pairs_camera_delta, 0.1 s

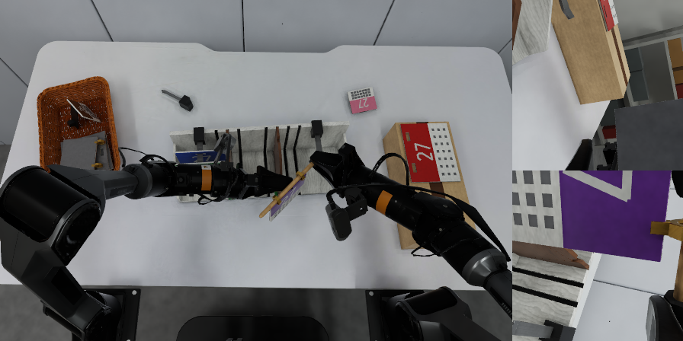R 117 -16 676, -68 -42 60, -29 -60 -75, 16. L 40 29 718, 96 6 27, 27 -12 -95, 96. Camera 877, 1 -37 -93

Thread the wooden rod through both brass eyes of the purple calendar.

R: position x=+0 y=+0 z=+0 grip=-16 | L: position x=-5 y=+0 z=-2 rotation rx=+0.5 ry=+0.3 rz=+0.1 grip=+1
